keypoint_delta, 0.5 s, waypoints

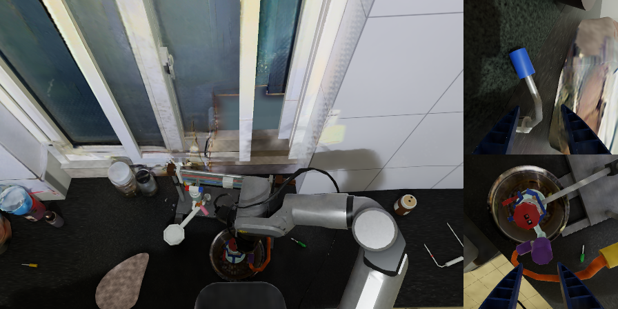R 43 1084 267, 1 100 -1, 52 0 85, 40. L -825 1271 93, -71 50 50, -44 -86 24, 47. Camera 1316, -1 89 45, 100 2 0

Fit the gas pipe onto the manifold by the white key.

R500500500498500496502500504 L495504504498498498502505495
